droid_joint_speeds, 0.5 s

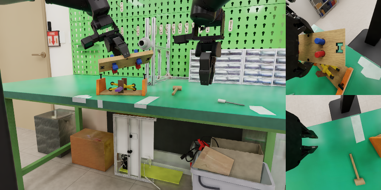R joints -53 -56 73 -95 7 47 73, 466 -351 84, -2 1 -100, 98 -18 -2, 31. L joints -78 24 -92 -71 -84 -58 14, 477 -8 147, -8 -57 -81, 70 55 -45, 96. Camera -280 -426 172, 90 40 -19, 41 -91 0

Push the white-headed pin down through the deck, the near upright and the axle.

[-0.09, 0.16, 0.20, 0.38, 0.23, -0.08, 0.03, 0.71, -0.20, -0.11, -0.21, -0.10, -0.41, -0.05, 0.12, 0.50]
